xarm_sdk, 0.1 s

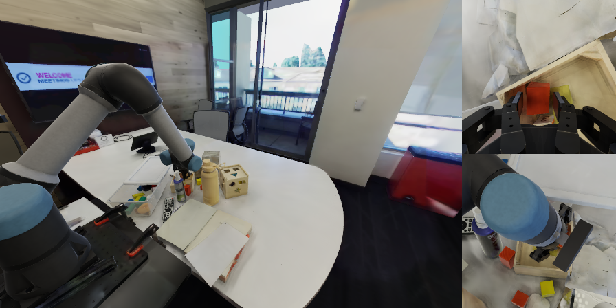R 612 192 51, 1 40 -92, 12 -91 -39, 39. Camera 12 -535 646, 78 45 -43, 49 -87 0
arm.set_servo_cartesian([611.8, 191.8, 51.3, -156.9, -3.3, 6.0])
arm.set_gripper_position(390)

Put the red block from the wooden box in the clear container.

arm.set_servo_cartesian([611.8, 191.7, 47.4, -157.1, -3.3, 5.9])
arm.set_gripper_position(389)
